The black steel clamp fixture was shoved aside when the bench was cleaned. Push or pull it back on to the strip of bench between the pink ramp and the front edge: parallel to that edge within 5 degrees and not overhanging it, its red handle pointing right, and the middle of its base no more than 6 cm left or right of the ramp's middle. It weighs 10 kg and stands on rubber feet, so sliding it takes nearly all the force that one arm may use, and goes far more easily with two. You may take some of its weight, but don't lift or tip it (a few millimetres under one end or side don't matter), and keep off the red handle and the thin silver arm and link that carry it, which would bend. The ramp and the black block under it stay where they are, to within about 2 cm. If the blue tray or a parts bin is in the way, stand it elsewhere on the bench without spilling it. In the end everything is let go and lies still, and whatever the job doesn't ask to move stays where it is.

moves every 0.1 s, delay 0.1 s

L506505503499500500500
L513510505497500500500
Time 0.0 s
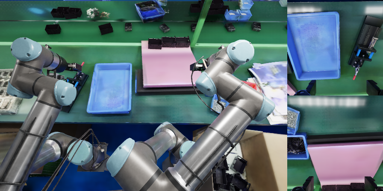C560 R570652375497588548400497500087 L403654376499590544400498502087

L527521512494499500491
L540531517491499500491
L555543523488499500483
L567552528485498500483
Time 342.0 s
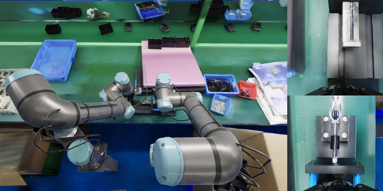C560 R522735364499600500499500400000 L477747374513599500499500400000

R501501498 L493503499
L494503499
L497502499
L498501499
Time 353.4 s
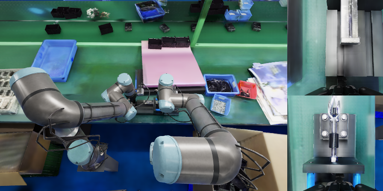C560 R526737363499600500499500400000 L481748373513599500499500400000

R505499498 L505498499
R503500498 L503498499
R502500498 L503498499
R502500498 L503498499
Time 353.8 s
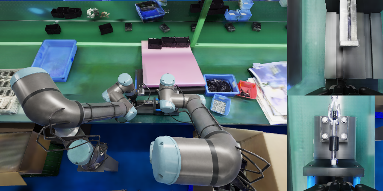C560 R527736363499600500499500400000 L482748373513599499499500400000

R502501498 L503498499
R502501498 L503498499
R502501499 L503498500
R502501499 L503498500
R502501499 L503498500
R502501499 L503498500
R502501499 L503498500
R502501499 L503498500
R521492499 L521487500
R540484498 L539476501
R540484498 L539476501
R500500500500500500500 L500500500500500500500
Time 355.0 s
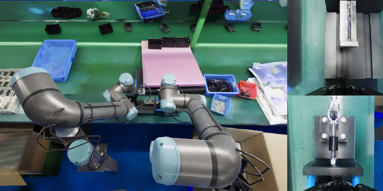C560 R528736363498600500499500400000 L482748372512599499499499400000

hold
R491504501 L495503500
R491504501 L493503500
R494503501 L493503500
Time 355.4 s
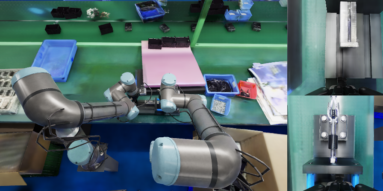C560 R528736363498600499499499400000 L484747373511599499499499400000

R496501500 L488505499
R498501500 L491504499
L494502500
L497501500
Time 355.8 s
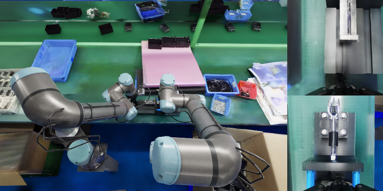C560 R527736363498600500499500400000 L481748372512599499499499400000

hold
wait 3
R505501499500500499500 L506500499
R509503499500501498500 L511501498501500498500
R511501499 L513499498
